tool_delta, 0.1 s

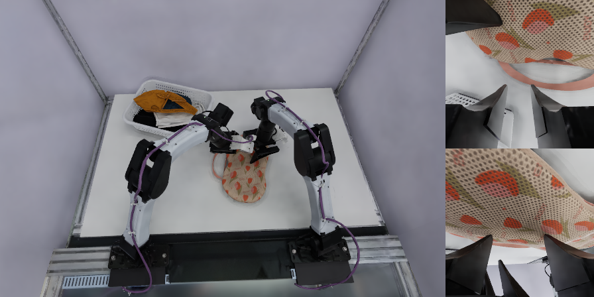R 98 902 541, -17 97 -16, 37 -8 -92, 75. L -10 879 555, 39 90 19, -18 28 -94, 32. Camera 953, -1 85 53, 100 1 0

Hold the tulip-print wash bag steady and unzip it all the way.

R515505527494506503501 L499480506498511529501
